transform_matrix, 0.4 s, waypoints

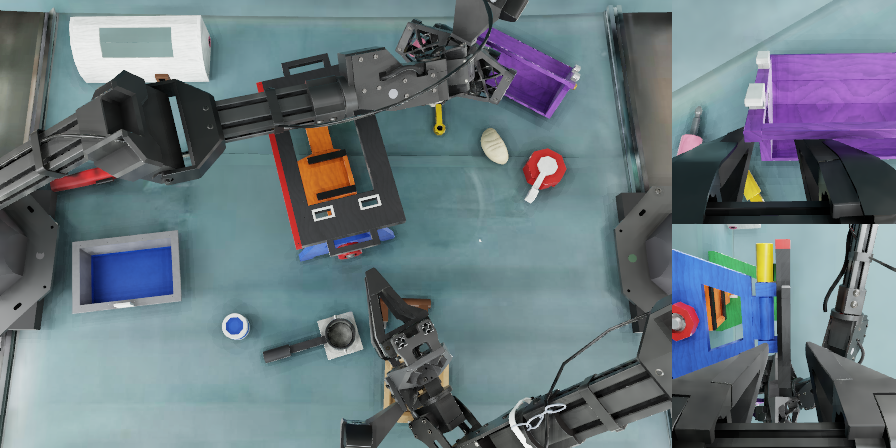R -51 -41 122, 87 50 1, 0 -1 100, 24. L 293 -178 50, 61 -37 -70, -52 -86 1, 25. Camera -155 2 783, 26 0 -97, 1 -100 0
right matrix: -0.496 -0.004 0.868 -0.051 0.868 -0.011 0.496 -0.041 0.008 1.000 0.009 0.122; gripper: 0.024
left matrix: 0.605 -0.516 0.606 0.293 -0.356 -0.856 -0.374 -0.178 0.712 0.011 -0.702 0.050; gripper: 0.025

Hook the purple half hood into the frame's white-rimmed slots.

right matrix: -0.496 -0.003 0.868 -0.051 0.868 -0.012 0.496 -0.041 0.009 1.000 0.009 0.122; gripper: 0.025
left matrix: 0.607 -0.512 0.607 0.302 -0.349 -0.859 -0.376 -0.178 0.714 0.016 -0.700 0.048; gripper: 0.026
